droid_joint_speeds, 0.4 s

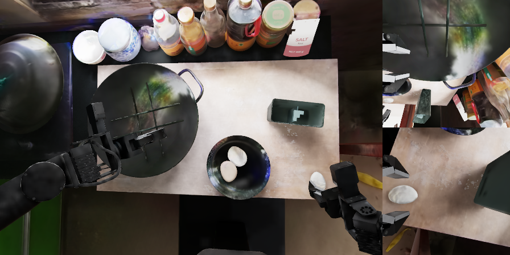R joints 22 -85 43 -139 -79 18 -43, 161 -261 72, 31 10 -94, 31 -95 0, 58. L joints -57 89 -100 -127 127 15 8, 294 210 163, 32 -63 -71, 12 -71 69, 35. Camera 280 12 871, 5 14 -99, 1 -99 -14

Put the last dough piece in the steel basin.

[0.00, 0.01, 0.00, 0.02, 0.02, -0.01, 0.01, 0.47, 0.00, 0.00, 0.00, 0.00, 0.00, 0.00, 0.00, 0.67]
